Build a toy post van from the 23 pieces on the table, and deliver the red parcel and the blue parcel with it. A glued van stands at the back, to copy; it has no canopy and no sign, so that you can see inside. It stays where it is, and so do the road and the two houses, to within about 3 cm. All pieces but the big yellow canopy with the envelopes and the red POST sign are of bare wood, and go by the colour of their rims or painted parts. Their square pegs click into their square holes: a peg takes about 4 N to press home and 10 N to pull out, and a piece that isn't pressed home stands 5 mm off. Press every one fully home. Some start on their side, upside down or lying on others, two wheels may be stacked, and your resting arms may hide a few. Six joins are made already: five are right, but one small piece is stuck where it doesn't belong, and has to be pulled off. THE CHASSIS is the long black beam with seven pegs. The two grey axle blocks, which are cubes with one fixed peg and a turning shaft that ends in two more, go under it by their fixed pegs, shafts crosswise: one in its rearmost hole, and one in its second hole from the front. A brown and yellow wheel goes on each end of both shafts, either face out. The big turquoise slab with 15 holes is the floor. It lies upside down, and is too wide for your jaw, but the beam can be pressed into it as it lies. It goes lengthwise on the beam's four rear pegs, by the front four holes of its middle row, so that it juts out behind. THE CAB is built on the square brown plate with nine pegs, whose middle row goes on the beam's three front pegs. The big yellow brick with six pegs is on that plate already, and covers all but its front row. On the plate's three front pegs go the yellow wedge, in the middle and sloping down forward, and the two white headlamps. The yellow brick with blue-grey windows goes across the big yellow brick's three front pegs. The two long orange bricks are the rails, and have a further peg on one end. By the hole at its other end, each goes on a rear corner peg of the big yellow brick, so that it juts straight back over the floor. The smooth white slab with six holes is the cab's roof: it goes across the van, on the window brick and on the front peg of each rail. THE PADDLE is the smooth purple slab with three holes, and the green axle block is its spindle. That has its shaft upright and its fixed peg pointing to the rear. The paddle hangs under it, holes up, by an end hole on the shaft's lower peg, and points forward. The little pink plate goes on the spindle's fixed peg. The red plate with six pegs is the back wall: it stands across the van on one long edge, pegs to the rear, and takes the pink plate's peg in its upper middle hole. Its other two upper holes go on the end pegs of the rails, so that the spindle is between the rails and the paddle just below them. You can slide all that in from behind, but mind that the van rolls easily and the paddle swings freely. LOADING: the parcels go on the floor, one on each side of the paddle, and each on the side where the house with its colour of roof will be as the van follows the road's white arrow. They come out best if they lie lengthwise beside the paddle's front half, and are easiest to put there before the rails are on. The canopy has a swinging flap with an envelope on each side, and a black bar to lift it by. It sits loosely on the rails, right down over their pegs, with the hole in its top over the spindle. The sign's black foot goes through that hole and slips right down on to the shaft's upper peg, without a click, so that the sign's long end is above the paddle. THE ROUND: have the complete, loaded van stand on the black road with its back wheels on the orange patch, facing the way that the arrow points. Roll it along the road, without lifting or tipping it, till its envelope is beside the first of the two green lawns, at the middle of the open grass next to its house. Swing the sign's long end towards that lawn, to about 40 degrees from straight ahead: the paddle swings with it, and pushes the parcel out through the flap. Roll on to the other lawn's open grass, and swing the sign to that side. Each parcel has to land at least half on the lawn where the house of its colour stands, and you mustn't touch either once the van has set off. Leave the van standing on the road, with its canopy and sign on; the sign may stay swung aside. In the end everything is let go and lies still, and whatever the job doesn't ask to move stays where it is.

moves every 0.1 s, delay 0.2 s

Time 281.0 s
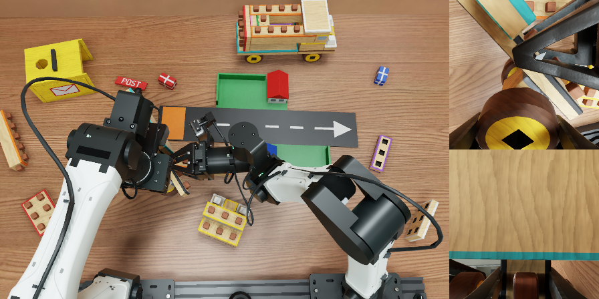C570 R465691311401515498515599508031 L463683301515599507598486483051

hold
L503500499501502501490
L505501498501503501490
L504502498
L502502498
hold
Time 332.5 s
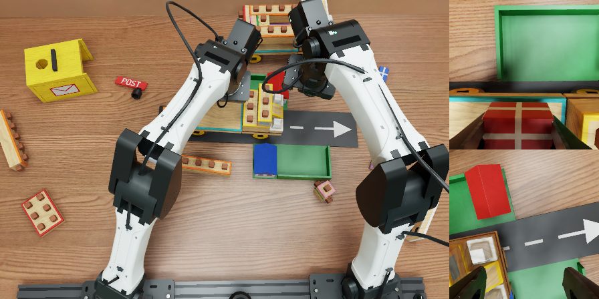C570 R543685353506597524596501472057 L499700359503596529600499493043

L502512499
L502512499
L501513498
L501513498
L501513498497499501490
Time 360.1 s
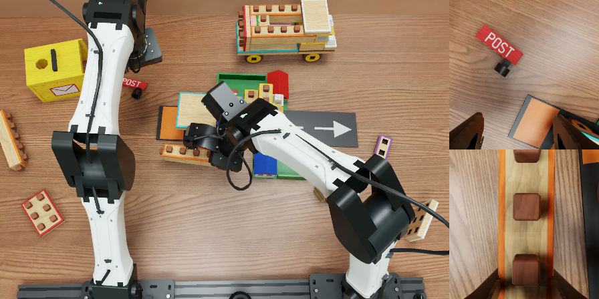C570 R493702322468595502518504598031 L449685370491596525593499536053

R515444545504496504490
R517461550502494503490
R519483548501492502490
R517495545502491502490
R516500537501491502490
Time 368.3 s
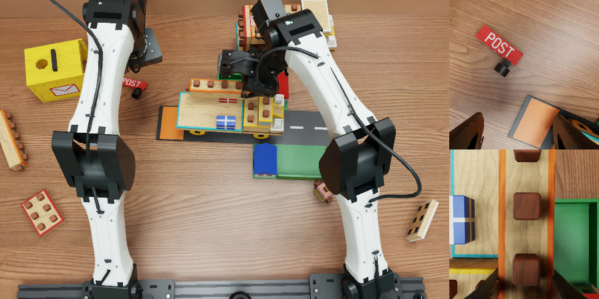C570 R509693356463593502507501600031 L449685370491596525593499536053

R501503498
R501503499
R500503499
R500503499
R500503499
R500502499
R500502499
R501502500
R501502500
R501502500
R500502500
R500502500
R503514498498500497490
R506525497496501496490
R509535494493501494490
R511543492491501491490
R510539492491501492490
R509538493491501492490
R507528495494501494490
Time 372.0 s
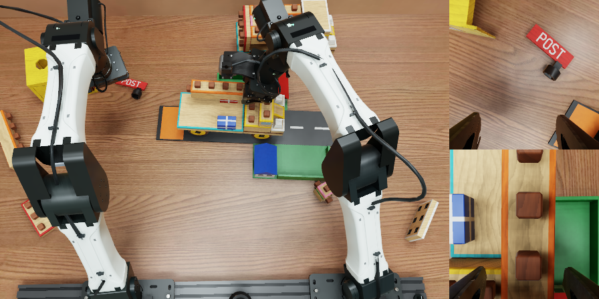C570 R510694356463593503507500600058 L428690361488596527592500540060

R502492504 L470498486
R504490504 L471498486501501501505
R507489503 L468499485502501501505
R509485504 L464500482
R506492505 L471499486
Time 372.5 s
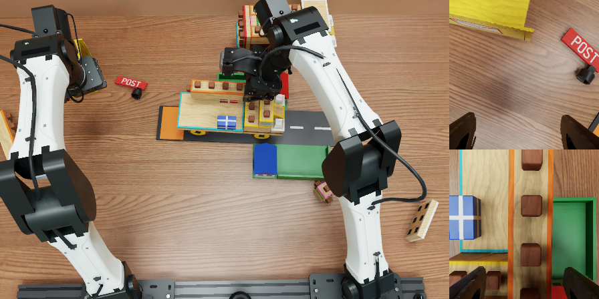C570 R511688355463593503507500600058 L416691355488595528591500541067

R503501506 L471500486501500501506
R501508503 L469501485502500500506
R501509503 L464502482
R501510503497500499500 L471500486
R501510503497500499500 L472502487501501501500
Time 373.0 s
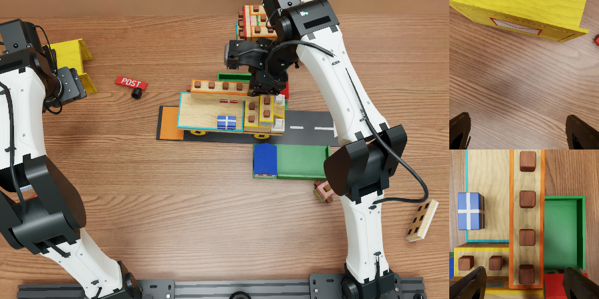C570 R512683356462592505508498600058 L402692349486595529590500543072

R500511504 L470504487
R500512502 L465507483502501500500
R500508501 L472504486
R500502500 L473508486
L472511488502501500500
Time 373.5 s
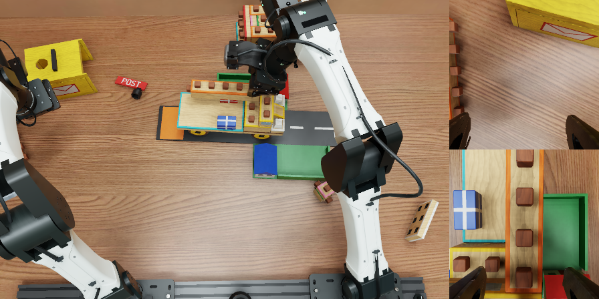C570 R512686356463593502507500600058 L387694343484594530589500546072

L467516486
L475515486
L476521489500501499500
L475531490
L475537489499501498500
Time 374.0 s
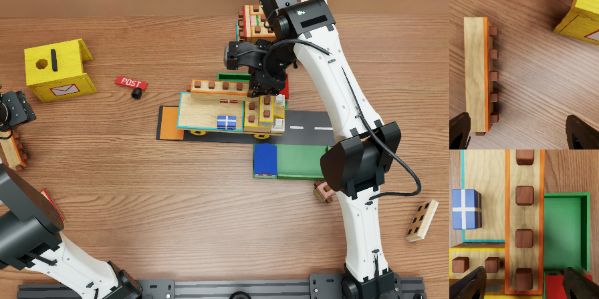C570 R512686356463593503507500600058 L376695340481592534588501547072

L480536488497500497500
L486535490497500496500
L489532495498501497500
L491532496498501497500
L492532493498500496500
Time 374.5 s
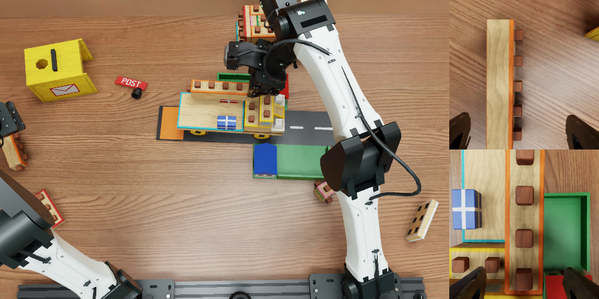C570 R512686356463593503507500600058 L368703338480591535588501547072

L493529493498500496500
L495526494498500496500
L496525495498500497500
L496525495498500497500
L496525494498500497500
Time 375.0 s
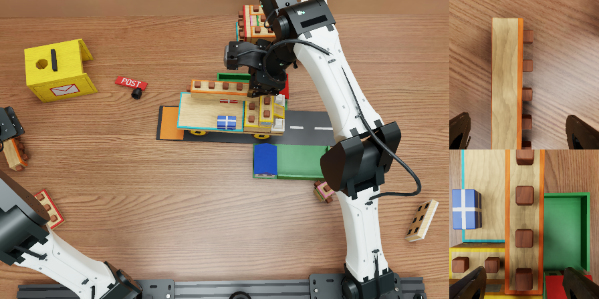C570 R512686356463593503507500600058 L366708338480591535588501547072

L495525494498500496500
L497522494497500496500
L499519495497500496500
L499516496498500497500
L499515496498500497500
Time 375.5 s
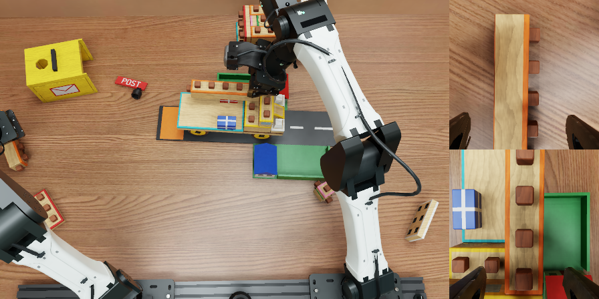C570 R512686356463593503507500600058 L364711337480592535588501548072

L499515496498500497500
L499515496498500497500
L499512497
L499507498
hold
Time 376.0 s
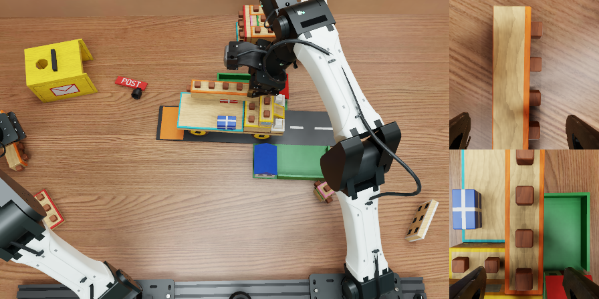C570 R512686356463593503507500600058 L364714336482593533588500548072

hold
hold
hold
L499506501
L498512502501500500500
L499512502
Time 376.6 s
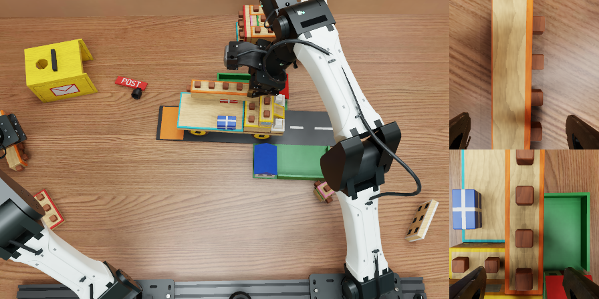C570 R512686356463593503507500600058 L364715337482592534588500548072

L501514501
L502513501
L502512502
L503512503500501499500
L503509502
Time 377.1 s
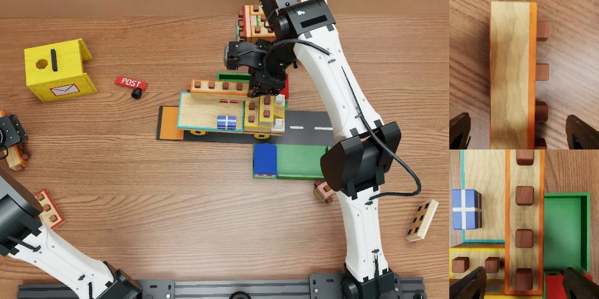C570 R512686356463593502507500600058 L363719338482592535588499548072

L503508502
L502508503
L501509504
L500506504
L500501503
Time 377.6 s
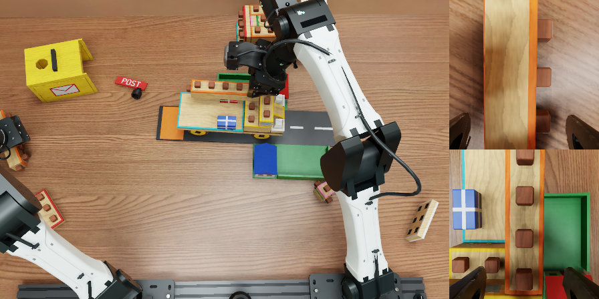C570 R512686356463593502507500600058 L363723338483592534588498547072

L499497504
L499496504
L499496504
L499496504
L499496504
L499497503
L498497502
L498497502
L499497502
L499497502
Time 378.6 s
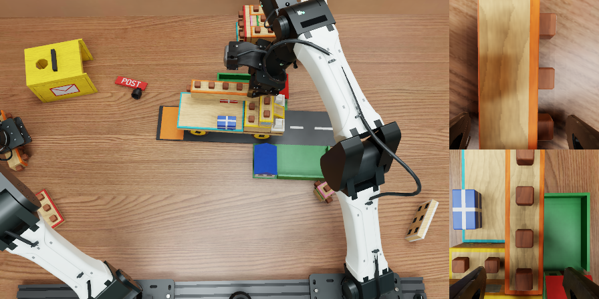C570 R512686356463593502507500600058 L363723339483592534588498547072

L499497501
L499498501
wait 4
L500499500500500500460
L500499500500500500460
L500499500500500500476
L500500500499500500487
L500500500499500500487
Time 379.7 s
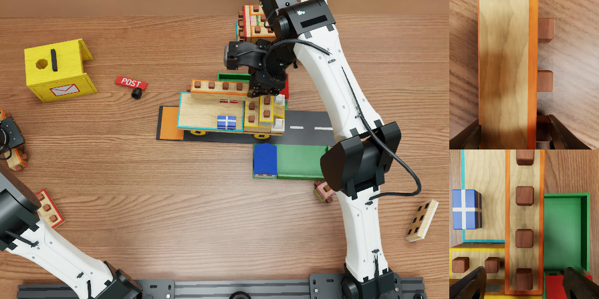C570 R512686356463593502507500600058 L362723339483592535588498547042

L500500500500500500487
hold
L501502498
L501502498
L501501499
L501502499
L501502499
L501501499
L501502499
L501501499
L501501499
L501501499
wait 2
R500490497503497501500 L500494500
R501480493506495501500 L499487501
R500469485511492502500 L502483498500503499490
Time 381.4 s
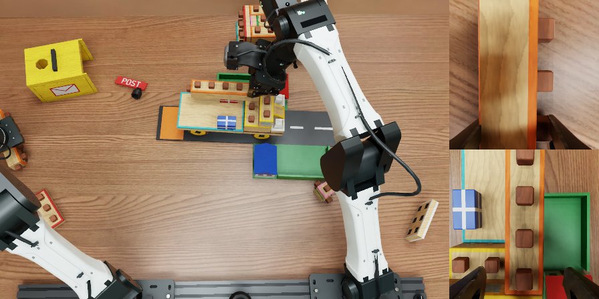C570 R512685356463593503507499600058 L363723338484593534588498547042

R499464480514490502500 L505480495501505499490
R498471479512490501500 L506479495502506499490
R496480476511490501500 L516474490502510497490
R492490473510489500500 L524471484502513496490
R490493468509488499500 L529468480503515495490
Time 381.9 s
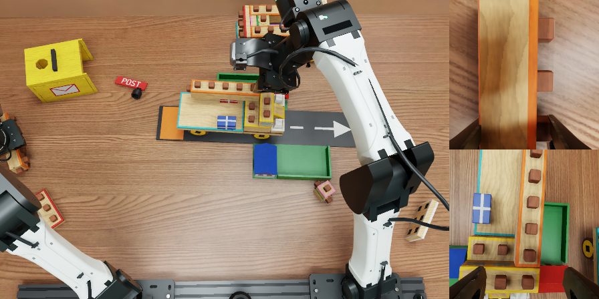C570 R514670351458589517500481598058 L367722335491595530590495543042

R489493466510488499500 L532468481504515495490
R489494465511489499500 L534471482504515495490
R490497464511490499500 L536474481503515495490
R493503475507493498500 L525480488504511497490
R493508476506493497500 L526480490504511497490
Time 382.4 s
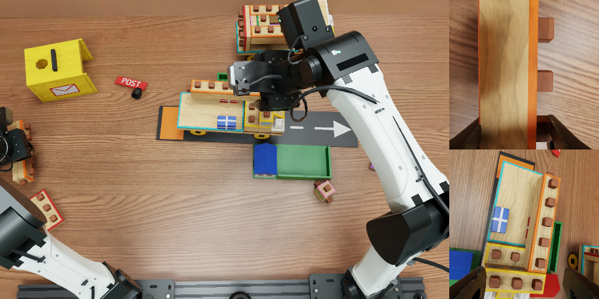C570 R510663338452584526488465593058 L379714326505596529595487527042

R491512475508492497500 L532481487503511496490
R489513468509491497500 L540480483502512495490
R492509475507493497500 L528481489504509497490
R492510477507494498500 L530482492504510497490
R490516476508494498500 L537484490503511495490
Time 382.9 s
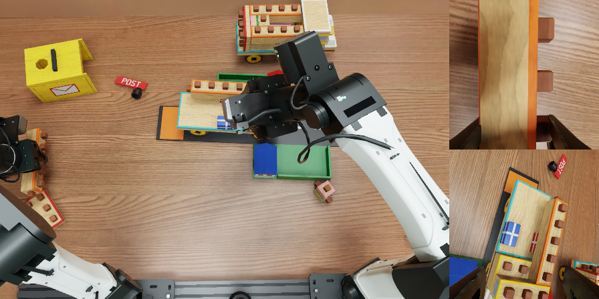C570 R507661326447579531480453586058 L390709319515595527597481516042

R489521469509492497500 L545483487502513494490
R492517477507494496500 L534484493504510496490
R493518480507495497500 L533485493504510496490
R490522481509494497500 L538486490503510495490
R488527474509493497500 L546485486502512494490
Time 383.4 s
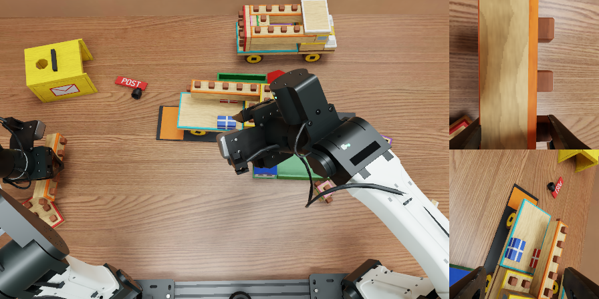C570 R503661317442572537475440576058 L402705314523594524597475505042

R492523481507495496500 L534486492503509496490
R493525485507496496500 L534487493504509496490
R491528487509495497500 L538488491503510494490
R489533482510493497500 L547487487501512493490
R493529486507495495500 L535488492503509495490
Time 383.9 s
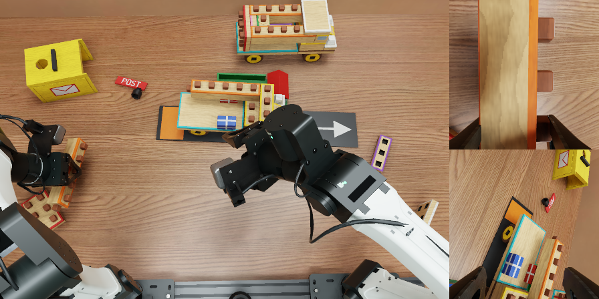C570 R498666308435564541470429563058 L418701308534593517594467492042

R493531490508496495500 L535489492503508495490
R490532494510495497500 L539489490502509494490
R489540491510494496500 L547487488501511492490
R494535493507496495500 L535489492502508494490
R498526495503498494500 L535490492502507494490
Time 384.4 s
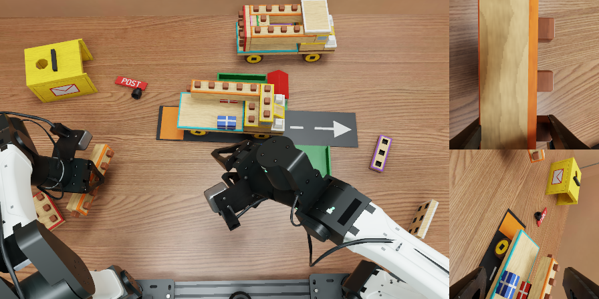C570 R493673304430557544467420551058 L430698304540591512591462482042

R500518499502500495500 L539490491501508493490
R500514499501500496500 L547487488501510491490
R500515499500500496500 L536489492501506493490
R500515499500500496500 L536489493501506492490
R500513500500501496500 L540489492500507492490
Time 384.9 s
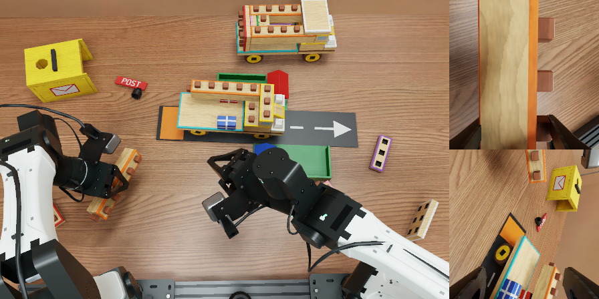C570 R493676303430556543464419547058 L444694301547588506585457470042

R500510500499501497500 L547488489499509490490
R500508501 L536489491499505492490
R500505501 L536489492499505491490
R500503500 L540488493498507491490
L544486492498509490490
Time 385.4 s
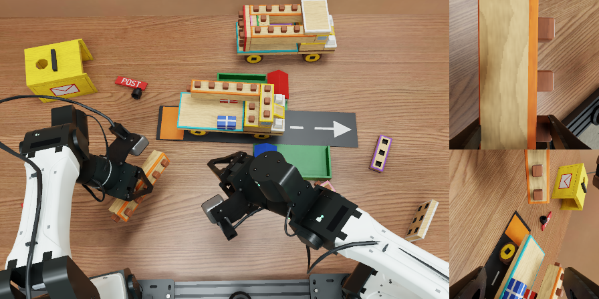C570 R493679303432558544462420547058 L457691299553585499578451461042

L536486495499506491490
L530486499499505491490
L526485502500504492490
L524485504500505492490
L522487504500504493490
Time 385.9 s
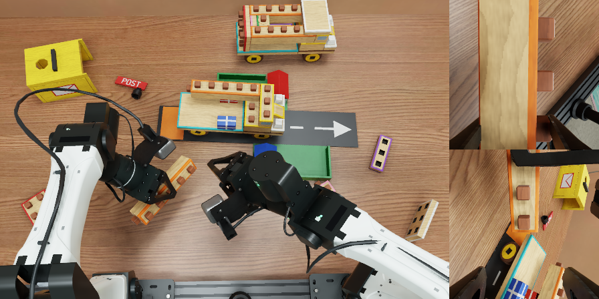C570 R493679303432559544462421547058 L470689296558580489568444453042

L519489503500503494490
L517489503500502494490
L515489504500502494490
L515490504500502495490
L515490503500502495490
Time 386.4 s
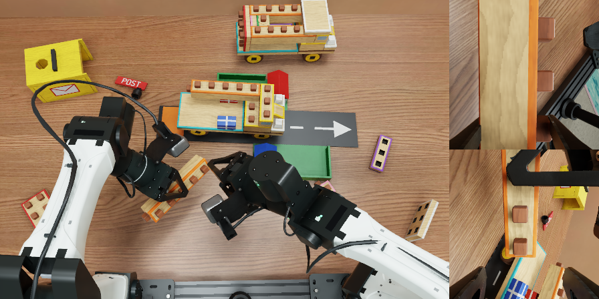C570 R493679303432559544462421547058 L475687296561578485563441450042

L514490502500502495490
L511491503500501495490
L508492502500500496490
L507492502501500496490
L506492502501500497490
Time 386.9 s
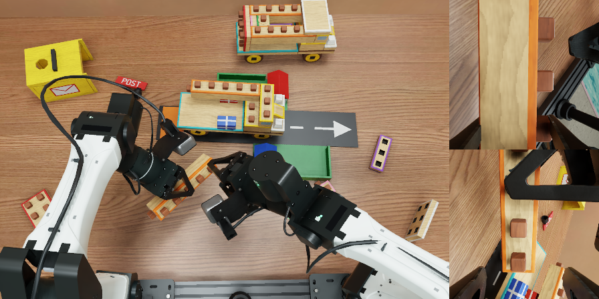C570 R493679303432559544462421547058 L478686297562577482561439449042

L506492502501500497490
L506492502501500497490
L505494502501500497490
L503496501
L502497500
hold
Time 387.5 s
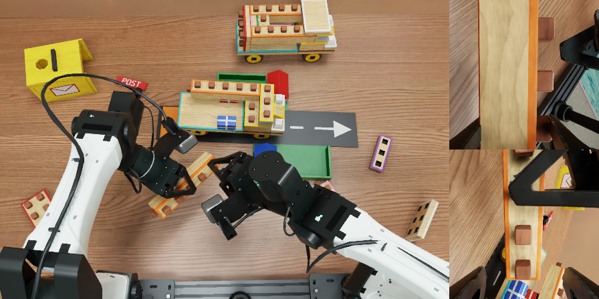C570 R493679303432559544462421547058 L479685297564575483559438448042

hold
hold
hold
R495504503
R490509506501499499500
R491508505
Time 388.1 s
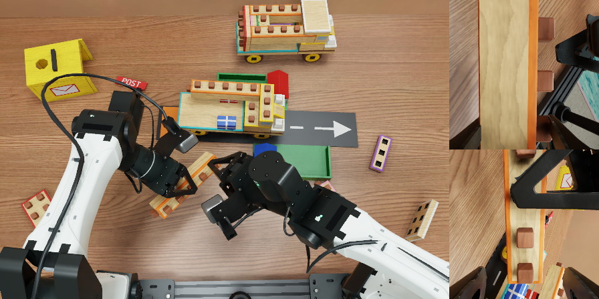C570 R493680303432559543462421548058 L480684297564575483559438448042

R490505505
R490501505
R490502506
R491501506
R492497504
